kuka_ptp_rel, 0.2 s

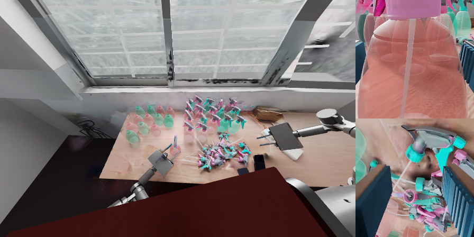R joints 137 -5 15 66 133 -63 -130, 242 -624 127, 25 45 -86, -96 3 -27, 38. L joints -77 -93 144 -65 4 -30 9, 320 -41 101, 58 -82 0, -82 -58 -1, 67. Torso joints 194. Base. Head -11 51. Camera 60 -15 754, 61 -12 -78, -20 -98 0

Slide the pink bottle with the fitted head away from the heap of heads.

R: GRIP(38.3)
L: PTP_REL {A1 0.29, A2 1.09, A3 -4.97, A4 0.01, A5 5.38, A6 -3.20, A7 -6.03}
L: GRIP(60.3)
